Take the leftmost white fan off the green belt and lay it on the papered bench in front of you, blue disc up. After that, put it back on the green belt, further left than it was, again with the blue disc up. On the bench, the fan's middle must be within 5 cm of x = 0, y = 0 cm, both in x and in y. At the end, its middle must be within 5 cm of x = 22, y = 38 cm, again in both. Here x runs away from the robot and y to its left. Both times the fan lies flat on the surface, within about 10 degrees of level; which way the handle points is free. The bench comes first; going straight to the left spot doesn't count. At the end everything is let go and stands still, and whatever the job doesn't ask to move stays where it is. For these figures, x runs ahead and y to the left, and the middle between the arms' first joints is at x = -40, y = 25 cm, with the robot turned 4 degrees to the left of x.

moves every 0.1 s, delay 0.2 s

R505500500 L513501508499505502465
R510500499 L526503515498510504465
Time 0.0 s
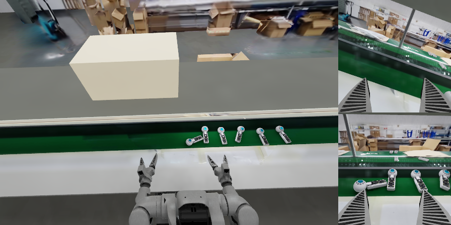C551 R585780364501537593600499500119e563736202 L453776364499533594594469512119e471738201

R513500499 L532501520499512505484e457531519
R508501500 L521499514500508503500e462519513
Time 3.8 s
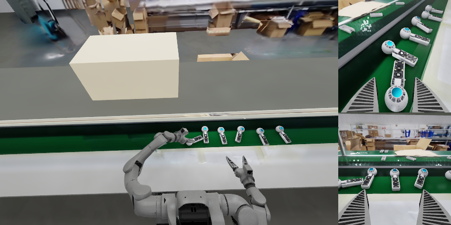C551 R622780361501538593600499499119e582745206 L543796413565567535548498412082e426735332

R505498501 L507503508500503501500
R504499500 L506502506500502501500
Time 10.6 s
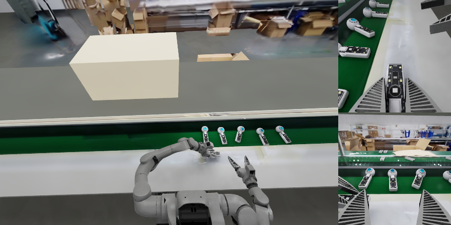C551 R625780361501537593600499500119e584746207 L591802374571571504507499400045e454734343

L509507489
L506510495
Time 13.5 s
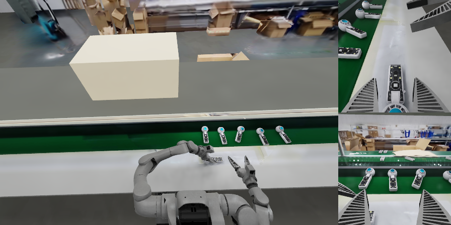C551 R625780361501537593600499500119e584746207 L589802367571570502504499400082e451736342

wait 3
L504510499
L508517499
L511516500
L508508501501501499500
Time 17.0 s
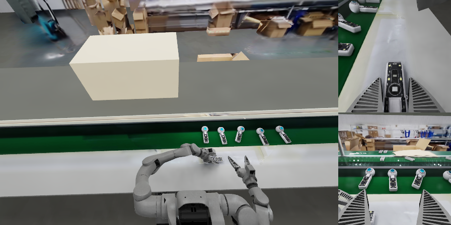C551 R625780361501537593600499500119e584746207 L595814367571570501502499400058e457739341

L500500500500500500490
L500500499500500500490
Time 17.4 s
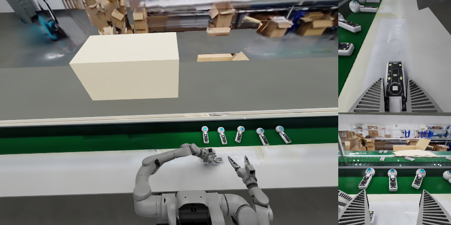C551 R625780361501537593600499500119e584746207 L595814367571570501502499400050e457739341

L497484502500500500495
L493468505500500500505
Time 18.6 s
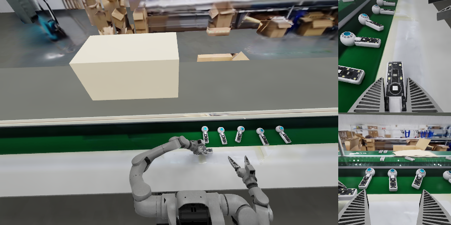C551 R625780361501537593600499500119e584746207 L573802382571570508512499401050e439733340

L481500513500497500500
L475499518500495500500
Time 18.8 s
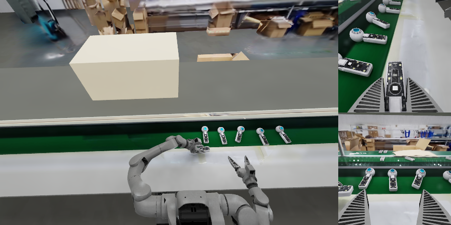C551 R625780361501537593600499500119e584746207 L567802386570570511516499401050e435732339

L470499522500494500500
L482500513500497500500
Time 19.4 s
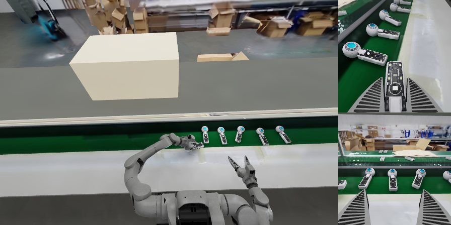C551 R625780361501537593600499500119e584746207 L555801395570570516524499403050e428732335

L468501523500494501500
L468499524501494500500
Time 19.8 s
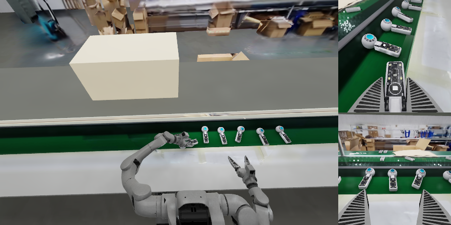C551 R625780361501537593600499500119e584746207 L542802404568570522531499405050e423730332

L468500523500494500500
L481500513500497500500
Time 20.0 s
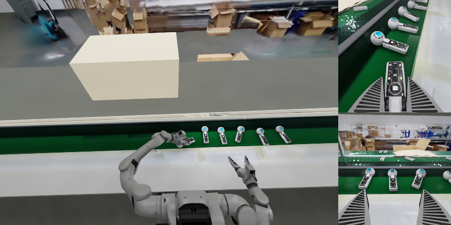C551 R625780361501537593600499500119e584746207 L536802408567570525535499406050e420729331

L481500514500497500500e495502495
L474499519500495499500e494501494
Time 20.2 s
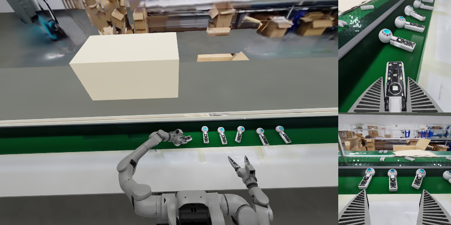C551 R625780361501537593600499500119e584746207 L531802412566571527538499408050e418729330

L469502521500494500500
L468502521500495500500
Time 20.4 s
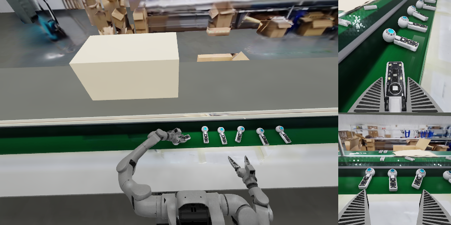C551 R625780361501537593600499500119e584746207 L527801415565570528541499409050e417729329

L468500523500494500500
L467500525501494500500
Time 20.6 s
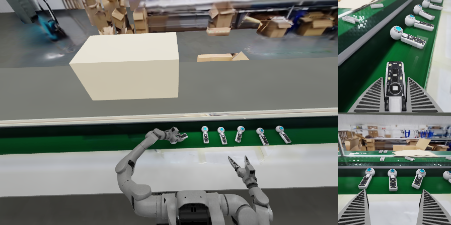C551 R625780361501537593600499500119e584746207 L521802418564570531544499410050e416728328

L481499516501497500500
L482507514501498500500
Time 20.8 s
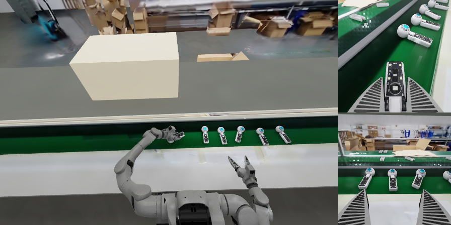C551 R625780361501537593600499500119e584746207 L515803423563570533548499412050e415727327

L480512516
L478515516500498500500
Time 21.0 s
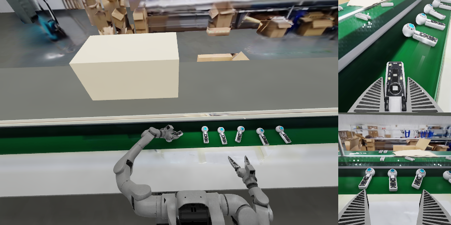C551 R625780361501537593600499500119e584746207 L511803426562570534549499413050e414727327

L483510513
L491510508
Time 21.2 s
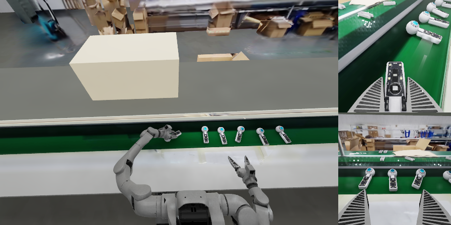C551 R625780361501537593600499500119e584746207 L507806428562570535550499413050e414727327

L497511504
L499511502
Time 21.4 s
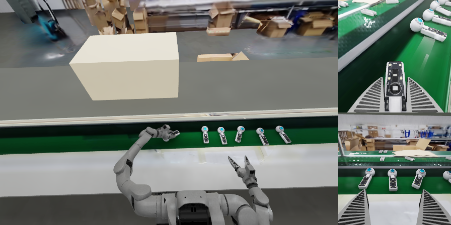C551 R625780361501537593600499500119e584746207 L504809430562570536551499414050e415727327

L499510501
L499508501e503508499
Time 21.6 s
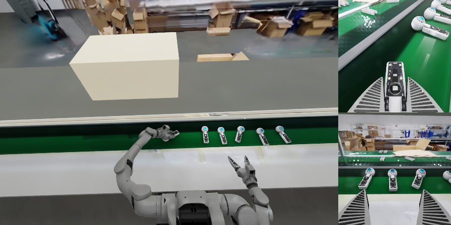C551 R625780361501537593600499500119e584746207 L503811431562570536551499414050e415728327

L499507501e503507499
L501507500
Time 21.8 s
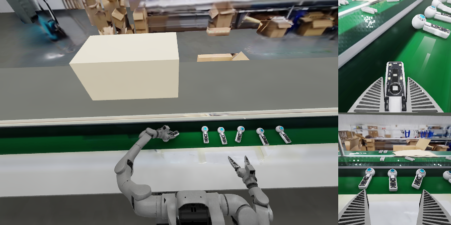C551 R625780361501537593600499500119e584746207 L503813431562570536551499414050e416729327

L500506501
L499505501
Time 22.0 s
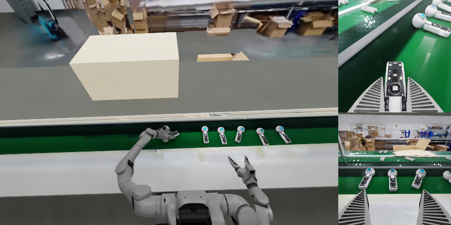C551 R625780361501537593600499500119e584746207 L503814431562570536551499414050e416730327

L499505500
L500503500
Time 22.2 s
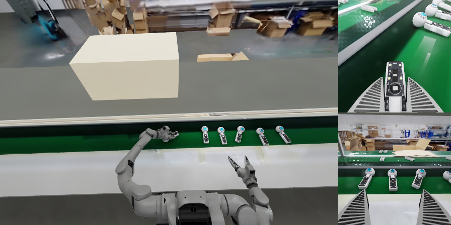C551 R625780361501537593600499500119e584746207 L503815432562570536551499414050e416730327

hold
hold
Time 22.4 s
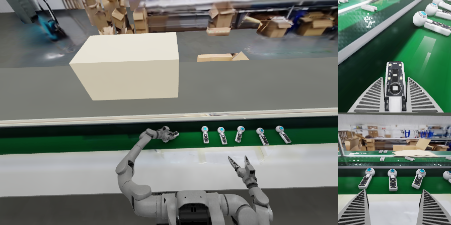C551 R625780361501537593600499500119e584746207 L503816431562570536551499414050e416731327

hold
hold
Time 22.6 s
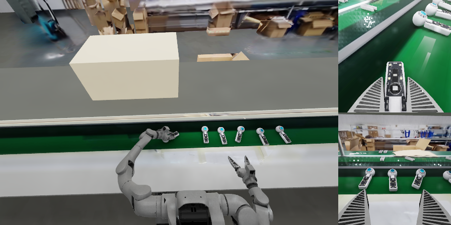C551 R625780361501537593600499500119e584746207 L503816431562570536551499414050e417731327

hold
L500500500500500500534
L500500500500500500534
L500500500500500500520
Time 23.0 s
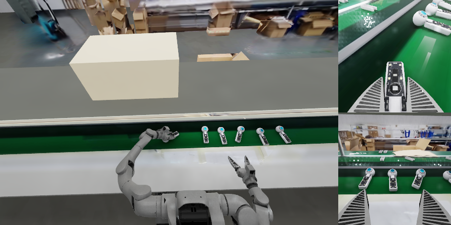C551 R625780361501537593600499500119e584746207 L503816432562570536551499414057e417731327

hold
hold
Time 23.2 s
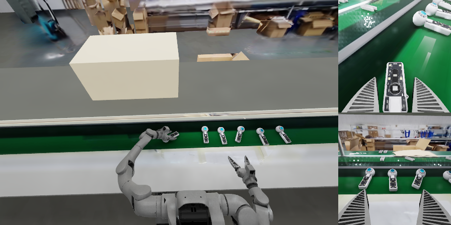C551 R625780361501537593600499500119e584746207 L503816432562570536551499414081e417731327

hold
hold
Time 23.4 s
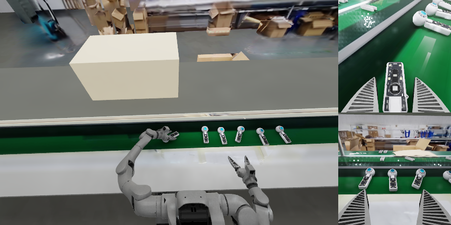C551 R625780361501537593600499500119e584746207 L503816432562570536551499414083e416731327

L490485495
L481470489
L475464486
L475466485
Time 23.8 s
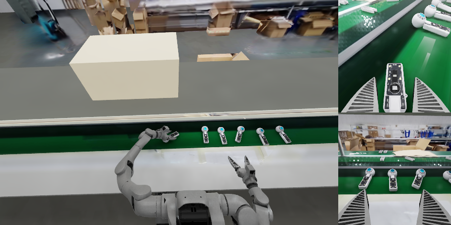C551 R625780361501537593600499500119e584746207 L501812430562570536551499414083e414729326

L475466485
L475466485
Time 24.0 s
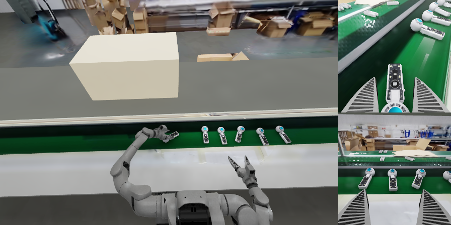C551 R625780361501537593600499500119e584746207 L497804428562569536551499414083e409726322

L483481491
L493495496
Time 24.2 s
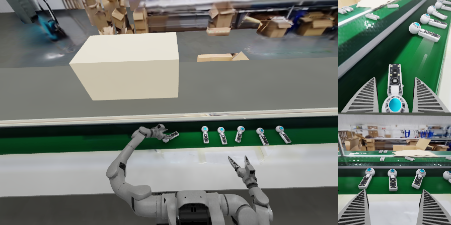C551 R625780361501537593600499500119e584746207 L492797425562569536551499414083e406722319

L499499498
hold
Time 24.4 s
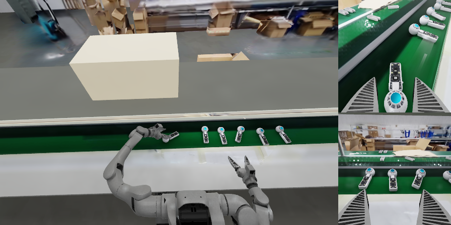C551 R625780361501537593600499500119e584746207 L489794424562570536551500414083e404720317

hold
hold
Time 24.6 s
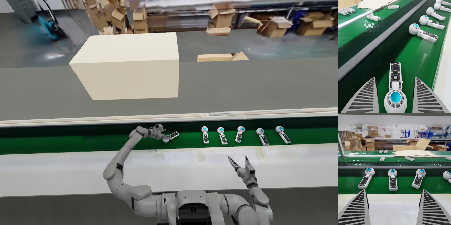C551 R625780361501537593600499500119e584746207 L489794424562570536551499414083e404720317

hold
hold
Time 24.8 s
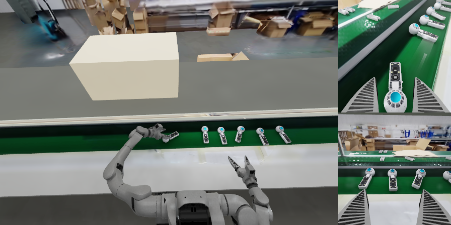C551 R625780361501537593600499500119e584746207 L489794423562570536551499414083e403720317

hold
hold
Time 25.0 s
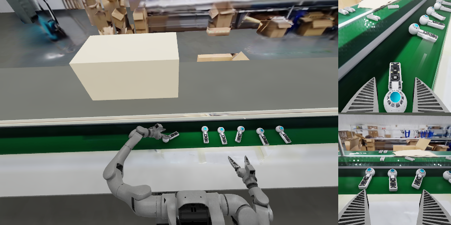C551 R625780361501537593600499500119e584746207 L489794423562570536551499414083e403720317

hold
hold
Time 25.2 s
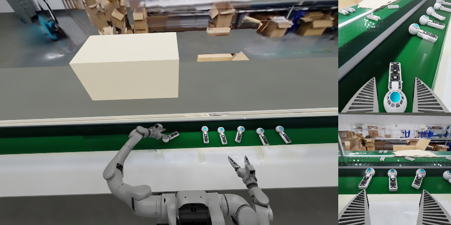C551 R625780361501537593600499500119e584746207 L489794423562570536551499414083e403720317

hold
hold
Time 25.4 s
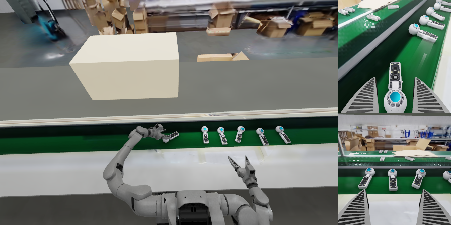C551 R625780361501537593600499500119e584746207 L489794423562570536551499414083e403720317

hold
hold
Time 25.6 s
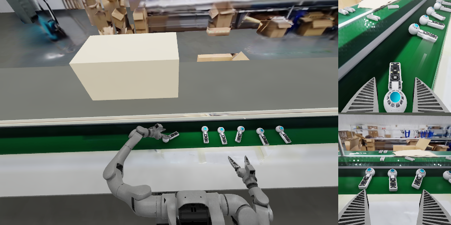C551 R625780361501537593600499500119e584746207 L489794423562570536551499414083e403720317

done
